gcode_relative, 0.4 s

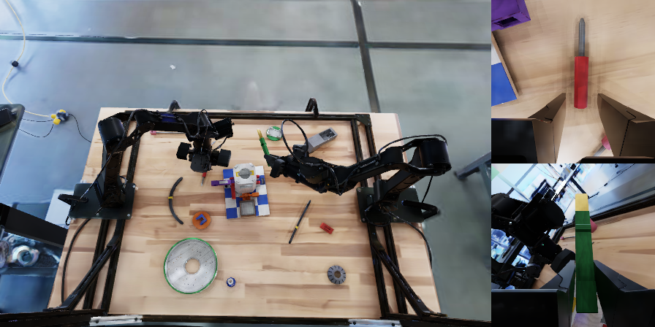R 117 -71 153, 57 78 -25, 44 -55 -71, 16. L 144 153 22, -14 3 -99, 17 99 0, 30. Camera -314 6 1024, 42 0 -91, 1 -100 1

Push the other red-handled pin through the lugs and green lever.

T1 G91 G1 X0.0 Y0.0 Z0.0 A0.0 B0.0 C0.0 S0.0
T2 G91 G1 X0.2 Y0.0 Z-2.6 A0.3 B0.1 C-0.2 S0.0
